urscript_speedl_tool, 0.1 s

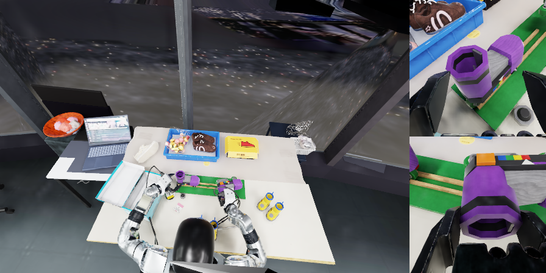R 138 931 433, -16 49 85, 98 0 19, 50. L -122 891 488, 68 35 64, 62 19 -76, 69. Camera 1019, 3 74 67, 100 -3 0

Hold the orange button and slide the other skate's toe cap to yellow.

speedl(in_tool([0.052, -0.141, -0.107, 1.18, 0.31, -0.63]), a=5) # right
rq_move(227) # right
speedl(in_tool([0.074, 0.108, -0.038, 0.44, 0.15, 1.32]), a=5) # left
rq_move(40) # left
